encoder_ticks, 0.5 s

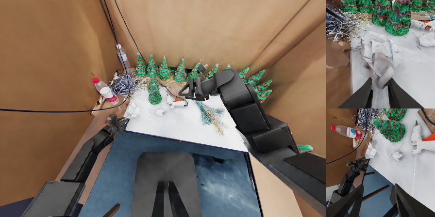R joints -25 26 30 -122 -69 -46 78, 479 -71 255, 20 70 -69, 19 -72 -67, 52. L joints -16 -26 0 88 19 -28 -3, 456 261 37, 81 -45 -37, -46 -88 4, 22. Torso joints 27. Base. Camera 217 27 589, 50 0 -87, 0 -100 0
1767,2341,2390,658,1258,1521,2939,52,1866,1753,2048,3047,2266,1730,2017,22,27,0,0,2048

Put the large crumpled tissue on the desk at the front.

1767,2341,2390,658,1258,1521,2939,53,1918,1807,2000,3083,2227,1772,1915,18,27,0,0,2048
